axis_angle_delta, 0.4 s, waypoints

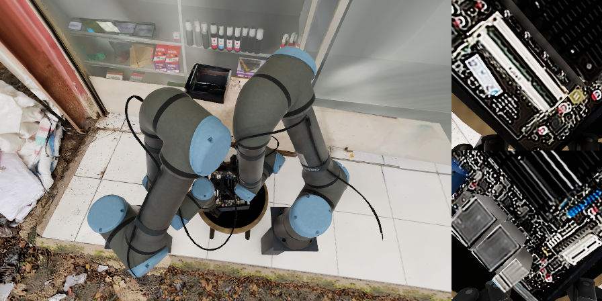R 283 -127 -134, -4 3 -100, 62 78 0, 58. L 108 25 -134, 4 -3 -100, -62 -78 0, 58. Camera -173 -46 968, 47 0 -89, 1 -100 1

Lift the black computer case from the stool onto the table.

right position: -0.2 0.1 0.2; rotation: 0.67 -0.21 0.72 0.2; gripper: 5.8
left position: 0.3 -0.2 0.3; rotation: -0.68 -0.72 0.12 0.2; gripper: 5.8
